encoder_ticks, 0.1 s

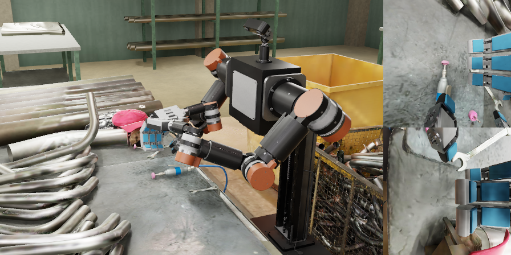R joints 135 -104 6 88 -38 -89 -117, 425 -112 60, -1 -16 -99, -90 43 -7, 0, tips -100 -64 137, -97 -108 133, -47 -81 78, -24 -97 74. L joints -129 -94 -80 73 -74 -71 -109, 471 78 117, 11 10 -99, 69 -73 0, 41, tips -101 64 136, -102 119 137, -73 132 134, -45 145 129. Camera 944 1679 823, -32 -88 -34, -94 34 0
3585,861,2121,3045,1618,1031,719,0,-100,-64,137,-97,-108,133,-47,-81,78,-24,-97,74,576,980,1137,2878,1208,1239,811,41,-101,64,136,-102,119,137,-73,132,134,-45,145,129

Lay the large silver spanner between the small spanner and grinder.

3585,861,2121,3045,1618,1031,719,0,-100,-63,137,-97,-108,134,-47,-81,78,-24,-97,74,579,941,1195,2878,1325,1354,721,44,-101,64,136,-102,119,137,-73,132,134,-45,144,128
